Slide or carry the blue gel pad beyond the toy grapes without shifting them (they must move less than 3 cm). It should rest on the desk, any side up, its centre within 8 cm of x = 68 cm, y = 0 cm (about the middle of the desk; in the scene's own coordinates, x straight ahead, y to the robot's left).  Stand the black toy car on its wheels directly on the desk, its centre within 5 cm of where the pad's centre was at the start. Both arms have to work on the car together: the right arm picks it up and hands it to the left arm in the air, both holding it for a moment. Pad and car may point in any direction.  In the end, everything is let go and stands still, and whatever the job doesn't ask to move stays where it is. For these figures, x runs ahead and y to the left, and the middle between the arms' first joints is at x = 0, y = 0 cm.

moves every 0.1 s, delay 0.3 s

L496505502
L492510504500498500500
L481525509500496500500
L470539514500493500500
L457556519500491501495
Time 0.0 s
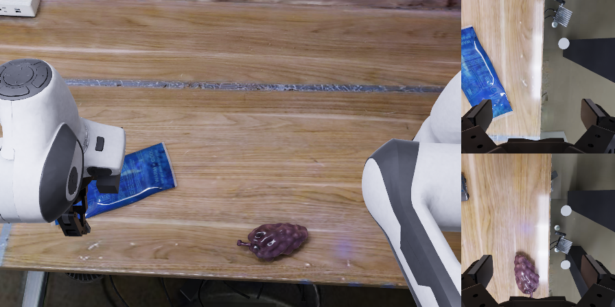C562 R566709337499600500494500400085e562625218 L440712338501600497499497400085e438625223

L449567522499489501495
L446573523499489501494
L445575524498489501500
L445575525498490501495
L445575526498490501500
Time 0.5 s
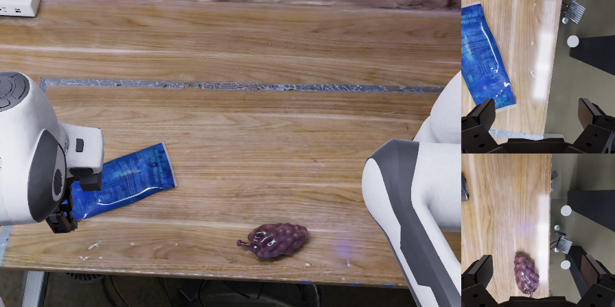C562 R566709337499600500494500400085e562625218 L427728345502600500511500401079e437621235

L445574527498490501495
L444573529498490501500
L446570529499491501500
L449568529499491501500
L456560525499492501500
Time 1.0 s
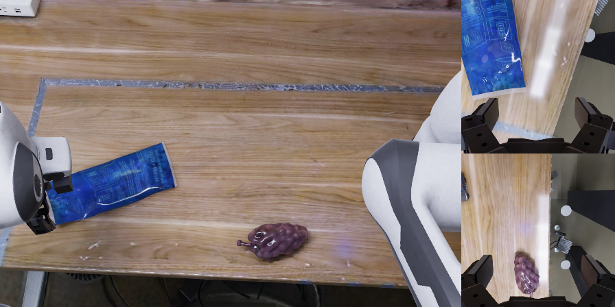C562 R566709337499600500494500400085e562625218 L410750352501600500524500403073e434618260

L462553522499494501500
L472540517499496500500
L479529514
L487518510
L492511507
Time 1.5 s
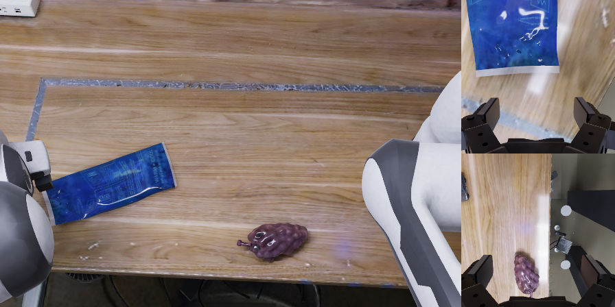C562 R566709337499600500494500400085e562625218 L394770360500600500535500406072e429624287

L496507505
L498505503
L498505502
L498505502
L498505501
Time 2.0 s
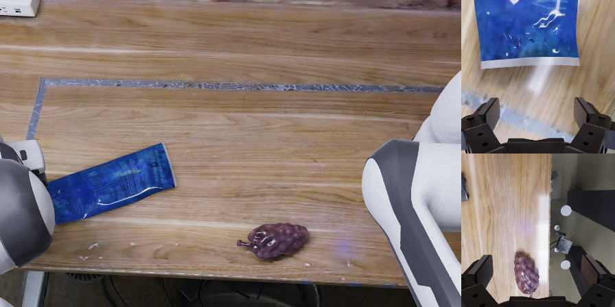C562 R566709337499600500494500400085e562625218 L391775362500600499537499407072e427627295

L498505501
L499503501
hold
hold
hold
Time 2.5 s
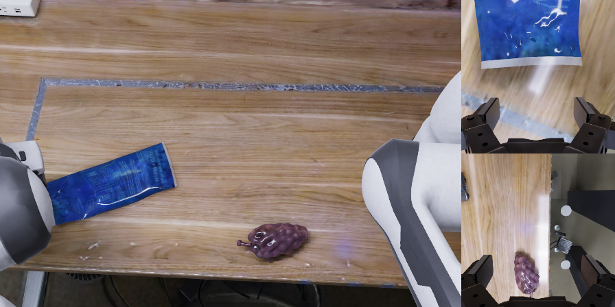C562 R566709337499600500494500400085e562625218 L390776363501600500536499407072e426628295

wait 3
L500502499
L500505499
L500506499
L500509499
L500511499
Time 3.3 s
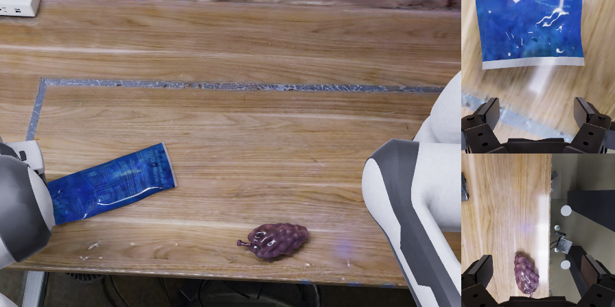C562 R566709337499600500494500400085e562625218 L390777363501600500536499407072e426628296

L500510499
L500510500
L500510500
L499509501
L499510501
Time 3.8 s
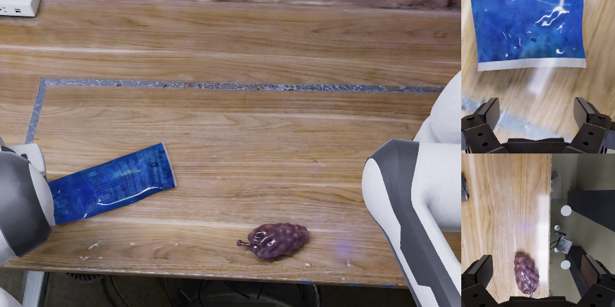C562 R566709337499600500494500400085e562625218 L390780363501600500536499407072e426629298

L499511501
L499510501
L499510501
L499510501
L499509502
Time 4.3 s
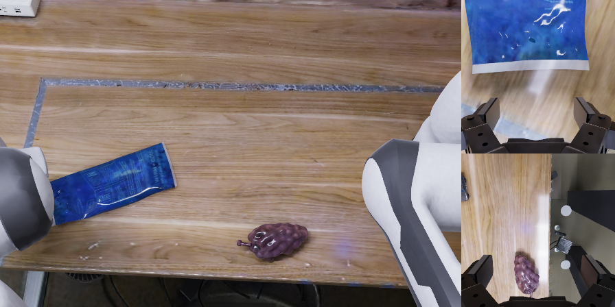C562 R566709337499600500494500400085e562625218 L391783362501600500536499407072e425631300

L499510502
L499510502
L499509501
L499510501
L499511501
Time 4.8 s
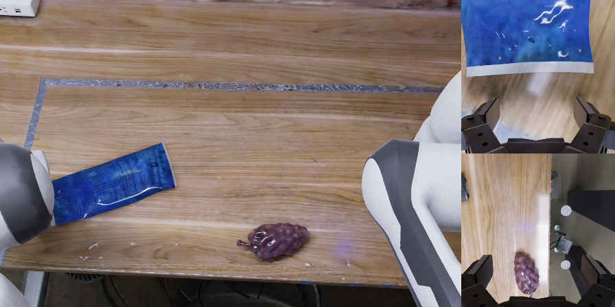C562 R566709337499600500494500400085e562625218 L391785363501600500536499407072e424632302

L499510501
L499510501
L500500500
hold
L500499499
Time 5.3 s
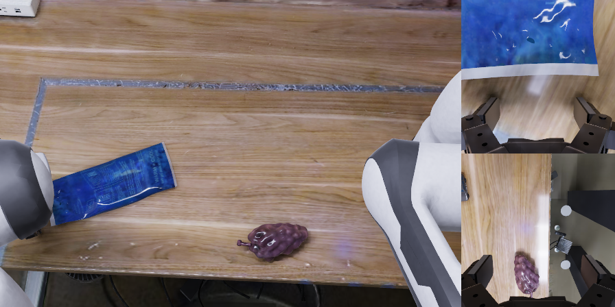C562 R566709337499600500494500400085e562625218 L391788362501600500536499407072e424634304

L500499499
hold
L502498500
L504498501
L511497505
L518496509500499501500
L529496513
L537496516500497501500
L541496517500497501500
L542497516500496501500
L541497516499496501500
L541498515499496501500
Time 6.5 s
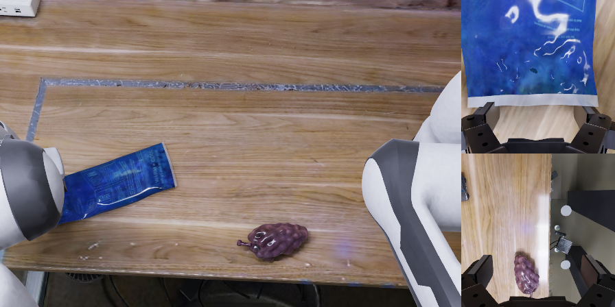C562 R566709337499600500494500400085e562625218 L398787366501600500536500407072e427634305

L540498516499496501500
L540499516499495501500
L539500517499495500500
L539501517498496500500
L539501517498496500500
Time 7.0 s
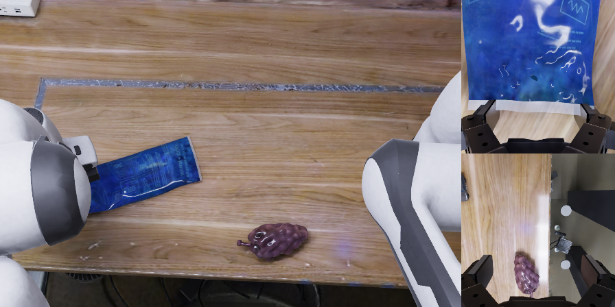C562 R566709337499600500494500400085e562625218 L414787373501600501539501408072e434634306

L540502517497495501500
L540502517497495501500
L540502517497496501500
L539502517497496501500
L537502518497496501500
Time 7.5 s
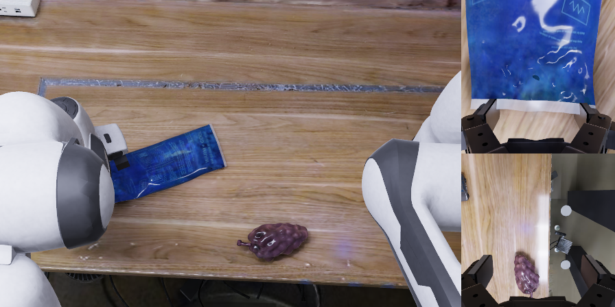C562 R566709337499600500494500400085e562625218 L429786379501600502543501410072e440635308

L537502518497496501500
L537502519497496501500
L537502519497496501500
L538502519497495501500
L538501520497495502500
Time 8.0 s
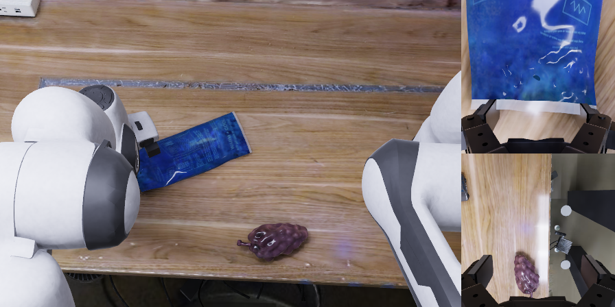C562 R566709337499600500494500400085e562625218 L442787385502600502545501411072e445637310

L538501520497496502500
L537501521497496502500
L536501521497496502500
L535501522497496502500
L535501522497496503500
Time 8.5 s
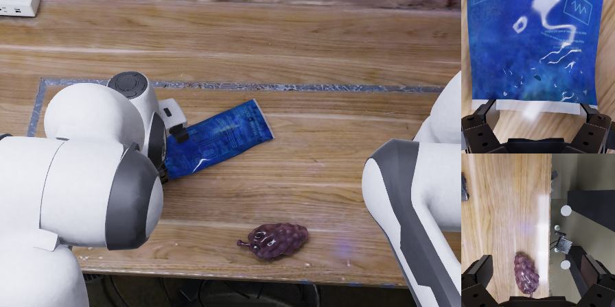C562 R566709337499600500494500400085e562625218 L456787392502600502549501413072e451640313

L533500522497496503500
L532500521498496503500
L526500518498497503500
L521500515498497503500
L514499511497497503500
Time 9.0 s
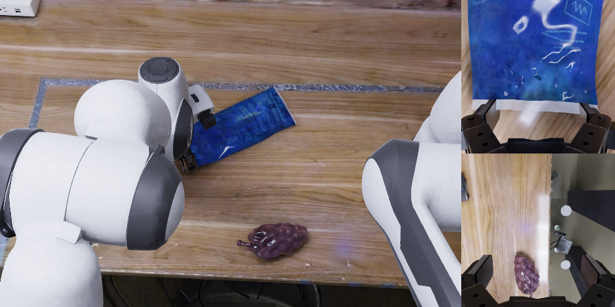C562 R566709337499600500494500400085e562625218 L469787400503600501552500414072e457644315

L509499508497498503500
L505499505498498503500
L502499503498498503500
L501499501498498503500
L501499500498498503500
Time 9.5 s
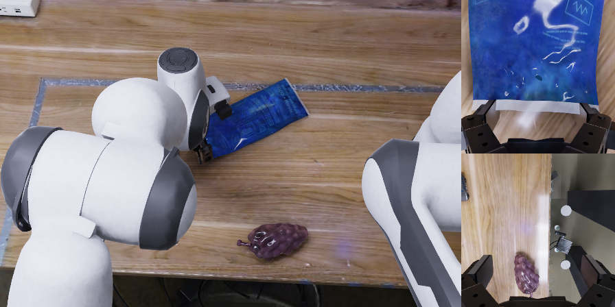C562 R566709337499600500494500400085e562625218 L477787404503600501553499415072e460647317

L501498500498499503500
L501498500498499503500
L500498500498499503500
hold
hold
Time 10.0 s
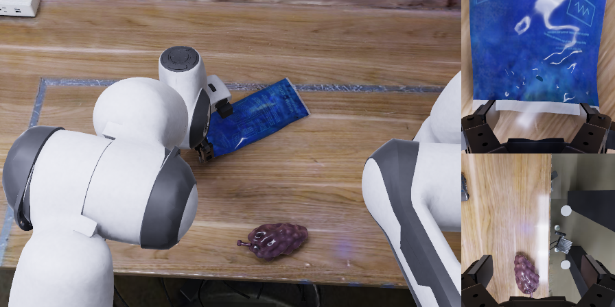C562 R566709337499600500494500400085e562625218 L477787405503600501554499416072e460648317

hold
hold
hold
hold
hold
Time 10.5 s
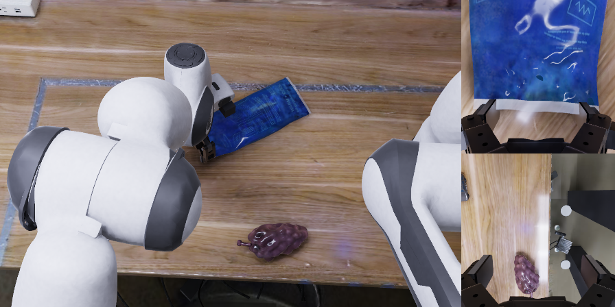C562 R566709337499600500494500400085e562625219 L477786405500600499554499416072e461648317

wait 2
R503505504 L497495498
R505509508500500502500 L495489496
R513523521500499505500 L490470489501502499500
R521536533500498508500 L486453481501504497500
R529552545499497511493 L492434465502513491493
R534562552498497513493 L500423451503521485493
R536567558498497513492 L509418439505528479492
R537569563498497513500 L514418433506531476500
R537569565498496512494 L514424432506531477500
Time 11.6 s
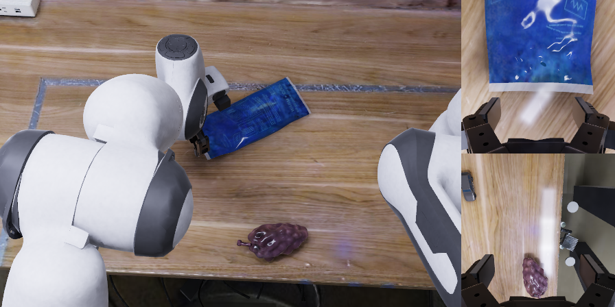C562 R572717344492600502495501400080e564621229 L475776404503600501550500413067e458642311

R537569567498495512500 L513430435507530479500
R537569568498495512493 L510443443506526482500
R538570569499495511500 L508453451506522485500
R537568566499495510495 L505467462505516489500
R536565561499495510500 L503478471504512492500
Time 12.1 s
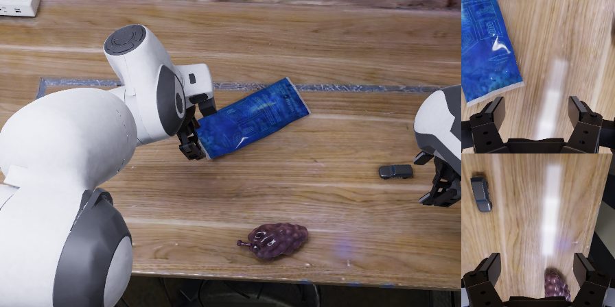C562 R586742365472596500498500400069e570620268 L482747385533595500512495401061e446624289

R531556551499496510500 L501488479503507494500
R525547544499496510500 L499495485502504496500
R516533534499497508500 L498498488502503497500
R510523526499497507500 L498499490502502498500
R503512518500497505500 L498499490502502498500
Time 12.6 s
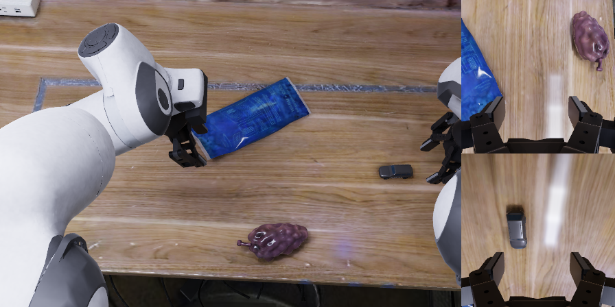C562 R599763383463593499501500400064e574632298 L484738378541591497498498400061e443620278

R499506512500498504500 L498499490502501498500
R498503507500499503500 L498498491
R497501504500499503500 L498498494
R497502502500499503500 L499498498
R498502502500499503500
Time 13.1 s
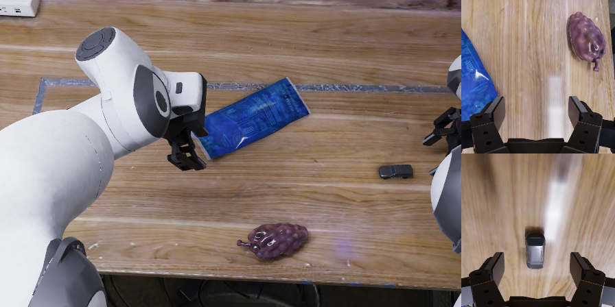C562 R602768389460591498503499400064e578640307 L484738376542591497497498400061e443620277

R499503501 L500501502
R500503501 L500502503
R500502501 L500502503
L500502503
L500502503
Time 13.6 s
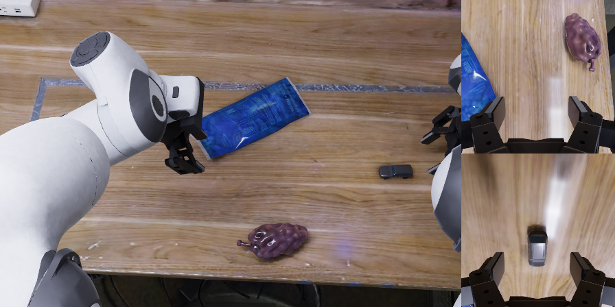C562 R601768390457590498504499400064e578640308 L483737374542590498496499400061e442619275

L500502502
L501502502
L501502501
L501502501
L501502501
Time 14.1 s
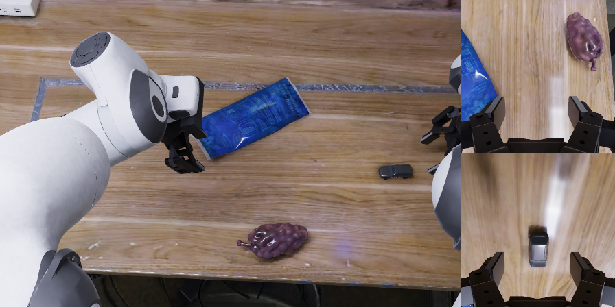C562 R601769390457590498504499400064e579641309 L483737375542591499497500400061e443619275

L501502501
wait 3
L501499501
L501499501
L501499501
L501499501
L501499501
R497504498 L501499501
R495508498
R489519496500502500500
R483529496500503500500
R483536497500503499500
R485538498501502497500
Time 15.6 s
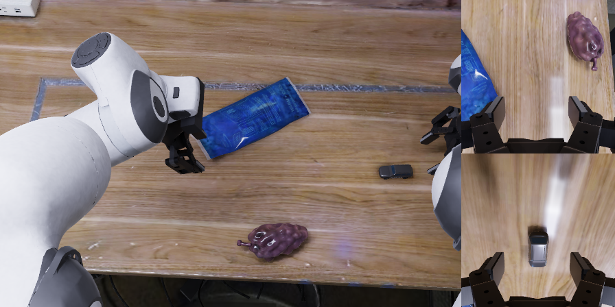C562 R601769390457590497504499400064e579641309 L483738375542591499497500400061e443619275

R489533500501501497500
R493527501502501497500
R496520502502501497500
R499515502502500497500
R501510502502500497500
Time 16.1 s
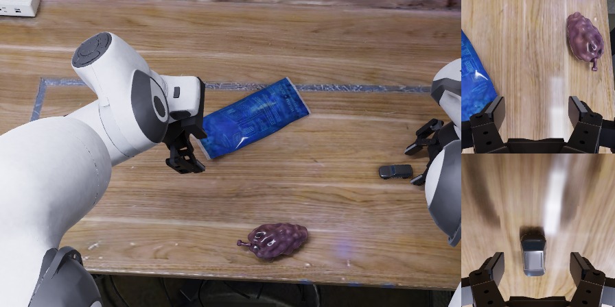C562 R594779388455589497502498400064e578644311 L483738375542591499497500400061e443619275

R501508503502500497500
R501507503502500497500
R501507503502500497500
R501507503502500497460
R501506501501500498460
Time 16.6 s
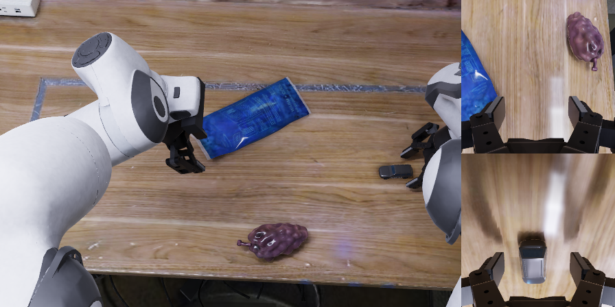C562 R593781388455589498501498400064e578645313 L483738375542591498497500400061e443619275

R500505500500500498460
R500502500500500499460
R500500500500500500460
R501499500500500500467
R501499500500500500473
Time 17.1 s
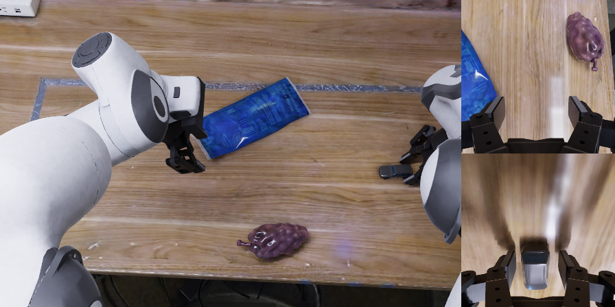C562 R593783389457590499501499400038e578645313 L483738375542591498497500400061e443619275

R501499500500500500473
R501499500500500500473
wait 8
R498493500
R495488499
R486471498
R477455496
R461441491499501500490
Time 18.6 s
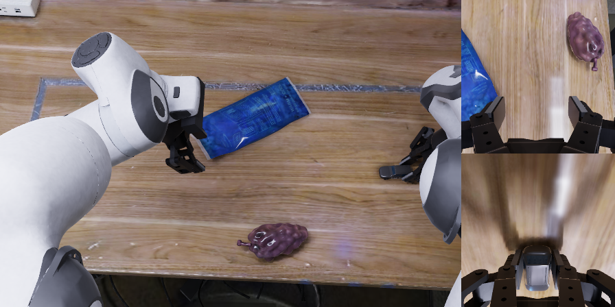C562 R594783389457590499501500400027e577645313 L483738375542591499497500400061e443619275

R448432485
R433438479497502501490
R424448474497502501490
R418465471496502500490
R417478471496502499490
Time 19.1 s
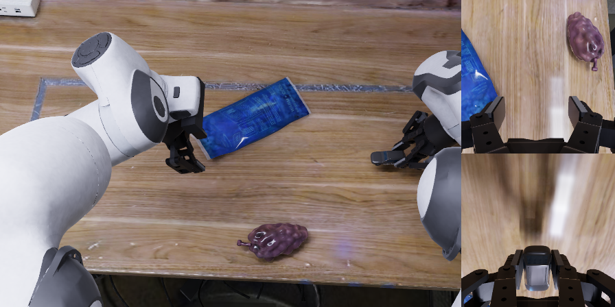C562 R582766391458591502501503400027e572636304 L483738375542591499497500400061e443619275

R418486473497502498490
R419490476498503498490
R420490478499503499490
R420489480500504499490
R421488481500504499490
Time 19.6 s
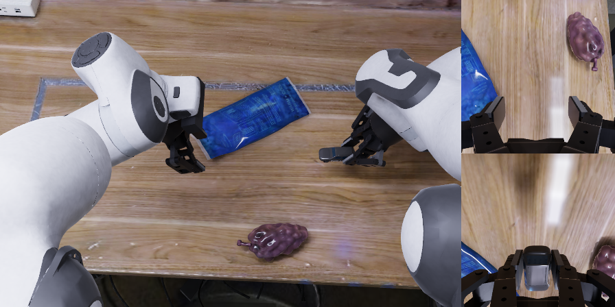C562 R553757385456590500501500400027e564628293 L483738375542591499497500400061e443619275

R421488481500504499490
R425488482500504500490
R429489484500504500490
R441490486500504500490
R451492489499504500490
